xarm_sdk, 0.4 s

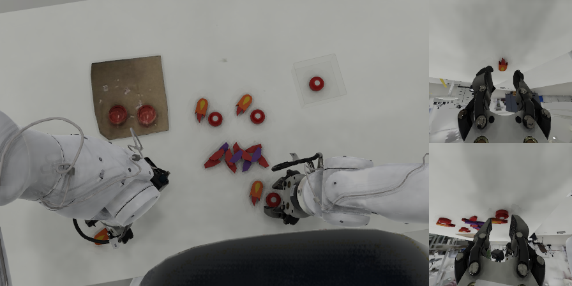R 246 -114 26, 6 32 -94, -98 19 0, 38. L 228 218 45, -20 27 -94, -81 -58 0, 41. Camera 187 18 1088, 17 -2 -98, -12 -99 0
right.set_servo_cartesian([246.3, -113.8, 25.9, 179.8, 19.2, -101.2])
right.set_gripper_position(270)
left.set_servo_cartesian([228.3, 218.1, 45.0, 179.9, 19.8, -54.3])
left.set_gripper_position(288)

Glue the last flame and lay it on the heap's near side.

right.set_servo_cartesian([329.2, -155.8, 56.2, 179.8, 13.8, -109.4])
right.set_gripper_position(273)
left.set_servo_cartesian([224.0, 224.4, 26.2, 180.0, 19.7, -56.9])
left.set_gripper_position(296)
